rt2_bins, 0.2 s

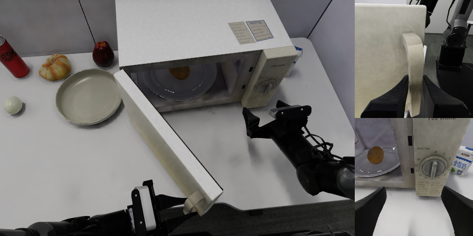R 329 -269 135, 92 16 -36, 16 -99 -4, 87. L 100 -49 152, 19 -95 -24, -98 -20 0, 20. Camera 28 -20 686, 47 -4 -88, -9 -100 0

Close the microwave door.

0 124 113 131 128 128 122 31 128 128 128 128 128 128 255
